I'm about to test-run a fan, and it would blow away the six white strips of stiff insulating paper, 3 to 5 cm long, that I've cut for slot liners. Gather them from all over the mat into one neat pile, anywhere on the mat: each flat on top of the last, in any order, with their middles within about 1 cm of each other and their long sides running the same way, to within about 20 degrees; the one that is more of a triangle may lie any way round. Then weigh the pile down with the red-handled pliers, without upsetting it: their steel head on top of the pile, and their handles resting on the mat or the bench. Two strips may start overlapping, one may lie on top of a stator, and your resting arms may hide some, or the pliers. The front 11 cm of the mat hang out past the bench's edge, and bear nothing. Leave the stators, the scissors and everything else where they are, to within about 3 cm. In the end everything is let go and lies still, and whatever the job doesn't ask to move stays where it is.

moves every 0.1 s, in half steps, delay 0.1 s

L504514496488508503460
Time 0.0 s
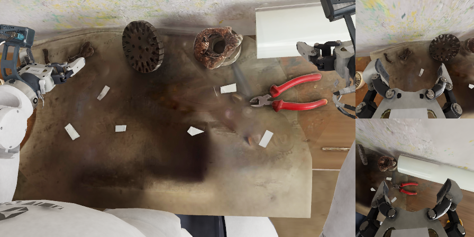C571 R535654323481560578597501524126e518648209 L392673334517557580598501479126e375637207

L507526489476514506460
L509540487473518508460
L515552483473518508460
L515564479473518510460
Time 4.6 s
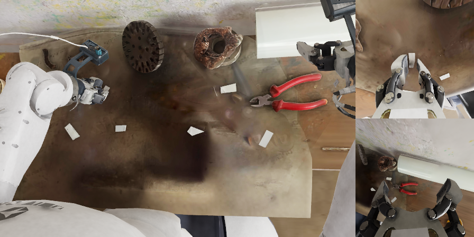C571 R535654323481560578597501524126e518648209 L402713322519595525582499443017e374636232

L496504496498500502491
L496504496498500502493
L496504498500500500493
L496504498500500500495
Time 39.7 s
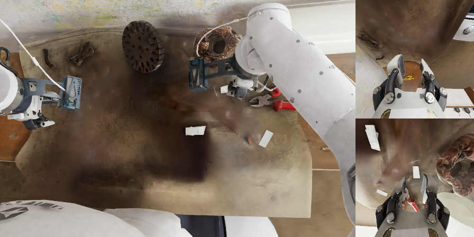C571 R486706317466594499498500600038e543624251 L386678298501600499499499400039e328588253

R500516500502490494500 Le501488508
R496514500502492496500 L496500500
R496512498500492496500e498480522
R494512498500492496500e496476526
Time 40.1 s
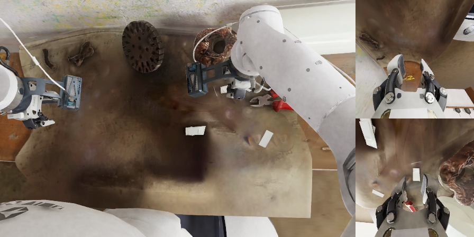C571 R485709316468595498492500600038e542622254 L386677299501600499498499400039e328587253

R500512502502490496500
R500508500500494498500
hold
hold
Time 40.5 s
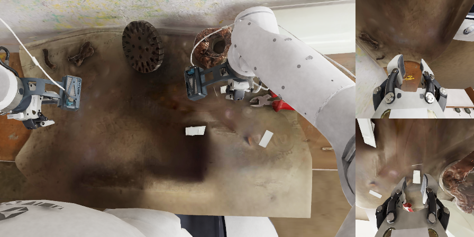C571 R485710316470595497488500599038e541619257 L386677299501600499499499400039e328587253

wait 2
R500504502
R502508502
R504510500
R504510498e503480516
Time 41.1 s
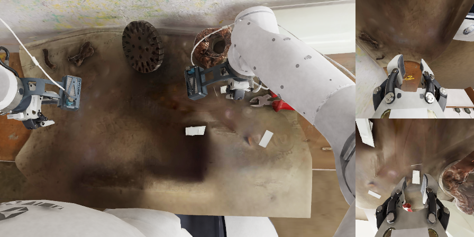C571 R485711317470595497488499599038e541619258 L386677299501600499499499400039e328587253

R502510498e503474520
R510508501
R508508501
R502506500
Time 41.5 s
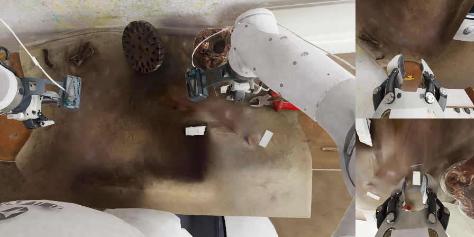C571 R485713317470595497488500599038e541616260 L386677299501600499499499400039e328587253

R502508500e499482514
R500500500
R500500500500500500500
hold
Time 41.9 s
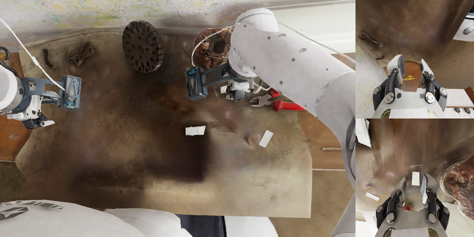C571 R485712317469595497488499599038e541614261 L386677299501600499499499400039e328587253

hold
hold
R500504500500500500495
R500506500500500500495
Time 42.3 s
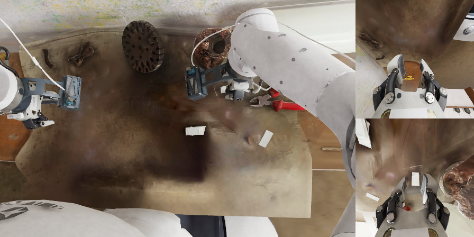C571 R485713317469595497488499599036e541614262 L386677299501600499499499400039e328587253

R500504498500500500490
R500504496500500500490e500492506
R500504494498500500490e500492506
R504504494498498498490
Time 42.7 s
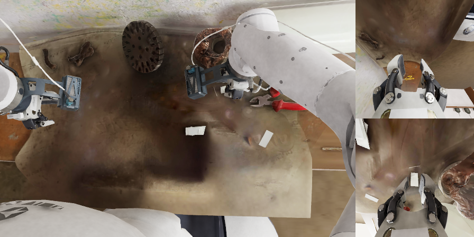C571 R484713318468595498489499599024e541613262 L386677299501600499499499400039e328587253

R504504496500498498490
R502504496500500498490
R502504496500500498491
R502504496498500500495
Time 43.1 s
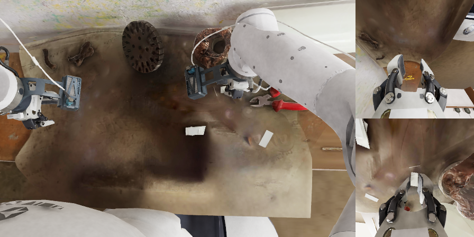C571 R484713318469595498489499599017e541613262 L386677299501600499499499400039e328587253

R502504496498498500495
R502504496500498498495
R502504496500500498505
R502504494
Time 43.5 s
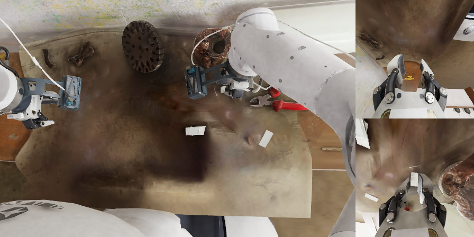C571 R484713318469595497489499599017e540613262 L386677299501600499499499400039e328587253

R502504494
R502504496
R502490494
R502476494
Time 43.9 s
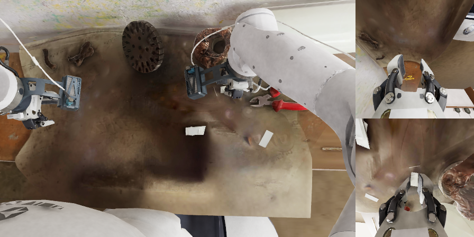C571 R484712317469595497489499599017e542612262 L386677299501600499499499400039e328587253

R491456485
R480444475502502500500
R469458462502504500500e530474496
R467478458e518482499
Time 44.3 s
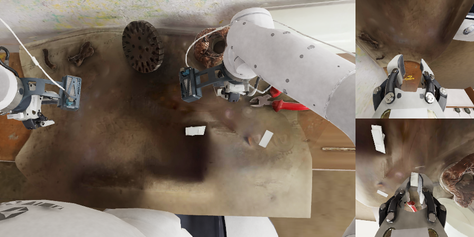C571 R481704312469595498492499600017e546610261 L386677299501600499499499400039e328587253

R475492458
R486496475
R488500479500502500500
R490502479
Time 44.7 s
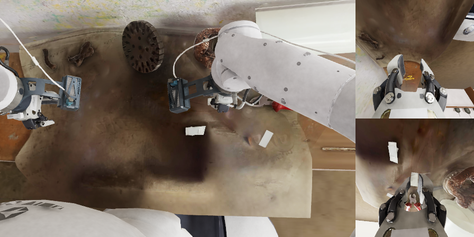C571 R477703307470595499492498600017e548608260 L386677299501600499499499400039e328587253

R486502475
R489500481
R493502482
R495502484498502498500
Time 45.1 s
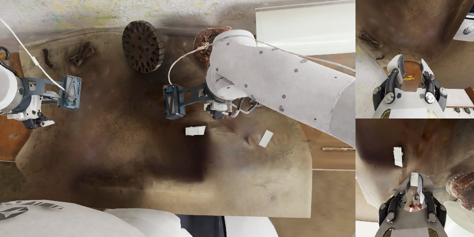C571 R475703304470595499492499600017e548609260 L386677299501600499499499400039e328587253

R495502484
R491500487
R491500487
R495502490
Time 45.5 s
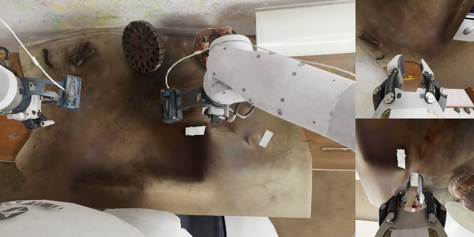C571 R474703301471596499493499600017e548609259 L386677299501600499499499400039e328587253

R498502494
hold
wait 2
R478504480
R463506467
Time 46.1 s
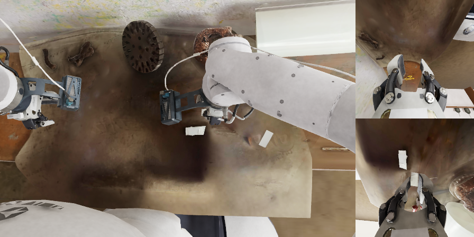C571 R473703300471596499494499600017e548610259 L386677299501600499499499400039e328587253

R465504466
R474508476
R479514482
R478516480
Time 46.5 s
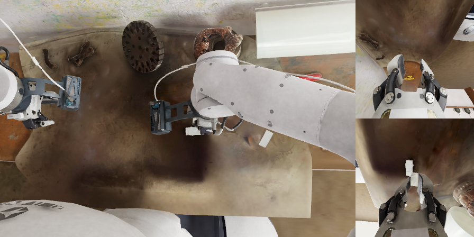C571 R466705295470596499494499600017e546612259 L386677299501600499499499400039e328587253

R483512483
R487510487
R489508489
R489506491
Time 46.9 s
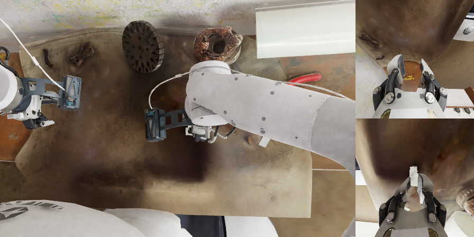C571 R464707292471596498494500600017e544614259 L386677299501600499499499400039e328587253

R492504495
R496508496
R500512500
R500512500
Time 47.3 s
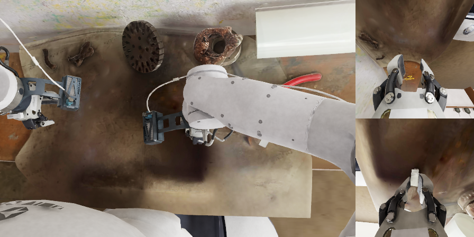C571 R463709292470596498493500600017e544614259 L386677299501600499499499400039e328587253

R500506500
hold
hold
hold
R500500500500500500518
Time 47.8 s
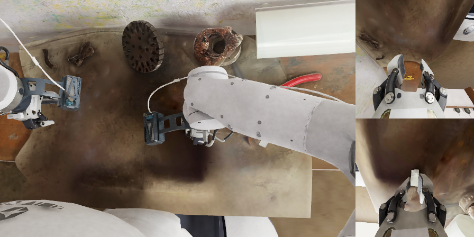C571 R463709292471596498493500600017e543615259 L386677299501600499499499400039e328587253

R500498500500500500518
R502488500500500500513
R506476500
R530472500502484500500
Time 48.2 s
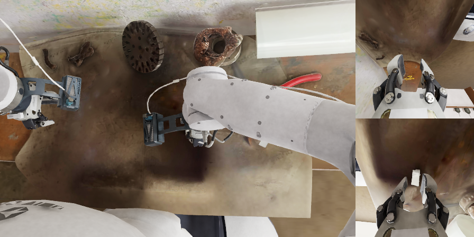C571 R463708291471596498493500600034e545614259 L386677299501600499499499400039e328587253

R550474498502470500500
R566486495502466500500
R568494495500464500500
R570498493500464498500
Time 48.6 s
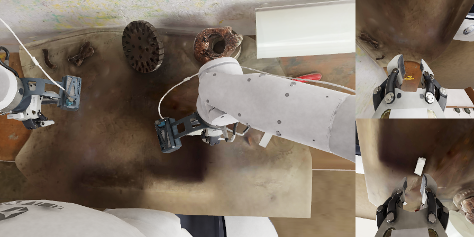C571 R474705289471595491468500595034e551609257 L386677299501600499499499400039e328587253

R570498495502464498500
R572498493500464500500
R570498493500466500500
R572498495500466498500e519454507
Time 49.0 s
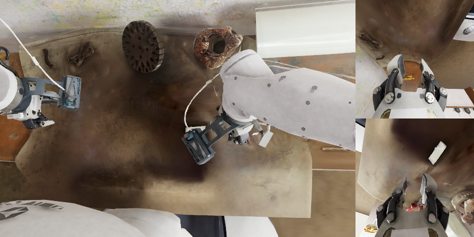C571 R487705287475595484443499582034e556604256 L386677299501600499499499400039e328587253

R570498493500466498500e513446515
R550498500502480498500
R542502499500484498500
R538504497500480500500
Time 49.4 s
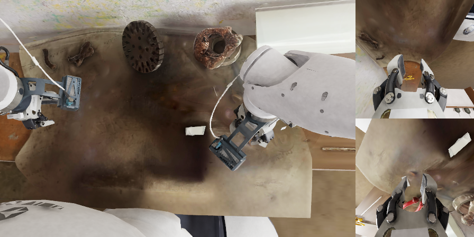C571 R497705285478595479429499570034e558597257 L386677299501600499499499400039e328587253

R540506499500482498500e495460520
R530504500500488498500e492460523
R524506502502486498500
R518512503502486498500
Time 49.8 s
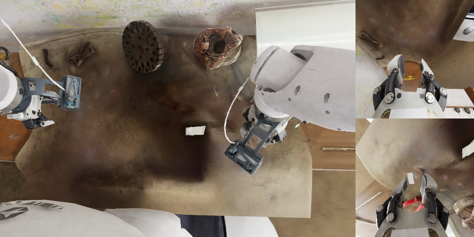C571 R503706284481595477421499561034e557592260 L386677299501600499499499400039e328587253

R512512501500488498500
R508510503500490500500e482482521
R508510503502492500500e482480521
R514510503502492498500
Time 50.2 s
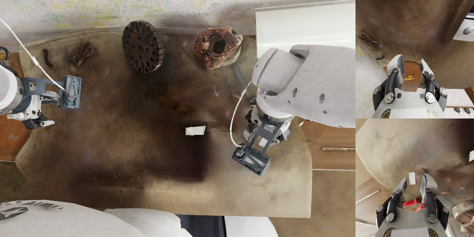C571 R504709284483595476417499555034e554591263 L386677299501600499499499400039e328587253

R512510501500492498500
R506506504500494500500
R502502504
Re494492506
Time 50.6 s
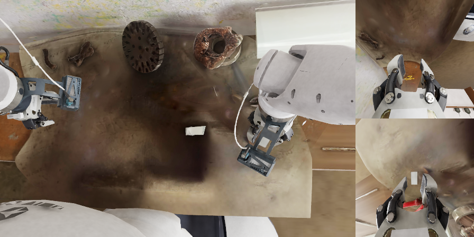C571 R506710284484595475414499552034e552589265 L386677299501600499499499400039e328587253

Re494492506
R502498504
hold
hold
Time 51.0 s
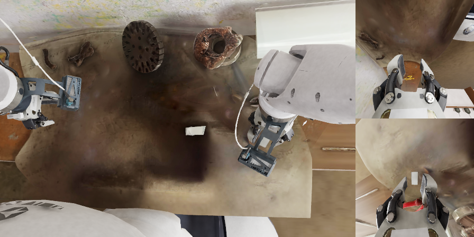C571 R506710284484595475414499552034e552589265 L386677299501600499499499400039e328587253

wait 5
R500504502
R502508502
R502510502
R504512500500498500500
R502510500
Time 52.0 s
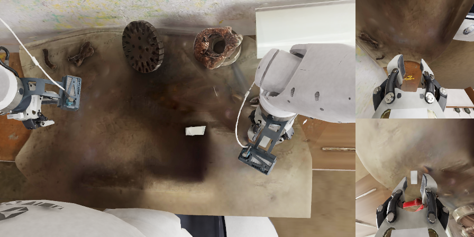C571 R506711285484596476414499551034e551589266 L386677299501600499499499400039e328587253

R502510496e487496511
R500508496e485496511
R504508502
R504508504
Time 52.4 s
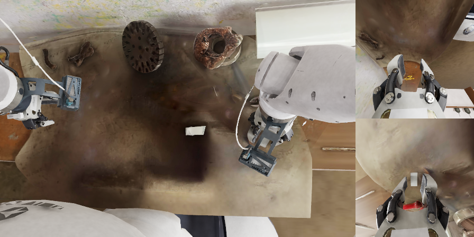C571 R505713285484595475414499551035e549589267 L386677299501600499499499400039e328587253

R500500500
hold
R500498500
hold
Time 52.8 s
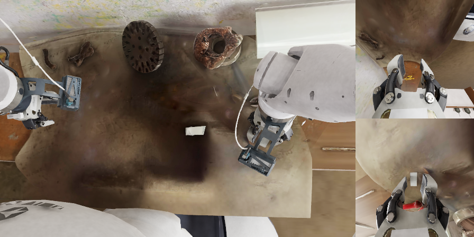C571 R505713285484596475414499551035e549589267 L386677299501600499499499400039e328587253

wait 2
R502502500498500500495
R502504500498500500495
R502504502500500500490
R500504498500500500490
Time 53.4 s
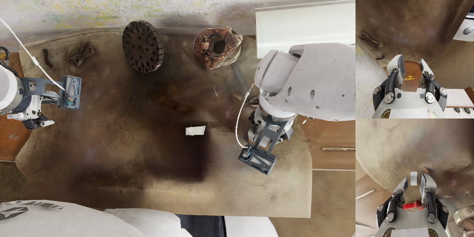C571 R506713285484595475414499551028e549589267 L386677299501600499499499400039e328587253

R500502498500500500490
R500502498500500500490
R500502498500500500490
R500502496500500500491
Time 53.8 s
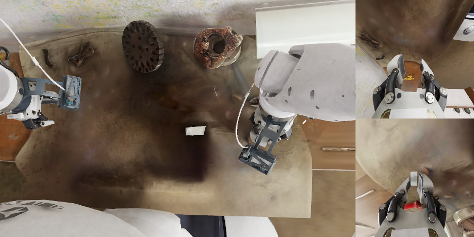C571 R506713285484596475414499551016e549589267 L386677299501600499499499400039e328587253

R498502496500500500492
R498502496498500500495
R500502496498500500495
R500502498500500500505
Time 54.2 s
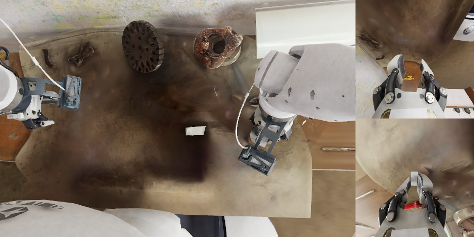C571 R506713285484595475414499552015e549589267 L386677299501600499499499400039e328587253

hold
R500490498
R498476498
R482462503500516500500
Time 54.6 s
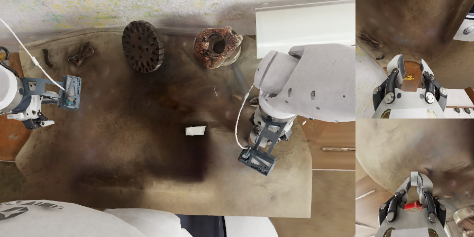C571 R505711284484595475414499551015e550588267 L386677299501600499499499400039e328587253

R467456508500532500500
R445466512500536502500
R433480513500536502500e492504507
R426494509500536502500e481508513
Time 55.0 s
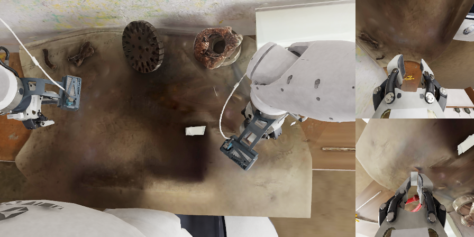C571 R496704287478595479431500572015e552587265 L386677299501600499499499400039e328587253

R430500509500534500500
R428500509500534500500
R426500509500534502500
R426500507500534502500
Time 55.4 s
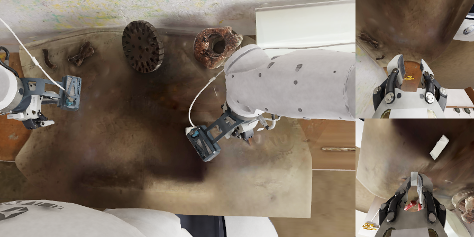C571 R483704289474596486453499588015e548590267 L386677299501600499499499400039e328587253

R428502507498534500500
R454500503498520500500
R462502505500516502500
R460504507500522500500
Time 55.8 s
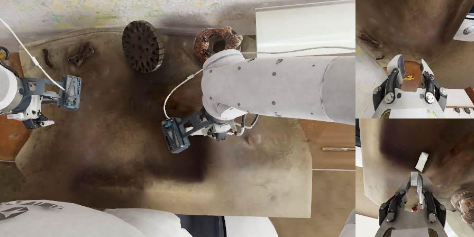C571 R473704291472595491470500595015e544594269 L386677299501600499499499400039e328587253

R456504503500520500500
R470502502500512500500
R478506502500514500500
R480510503500518502500
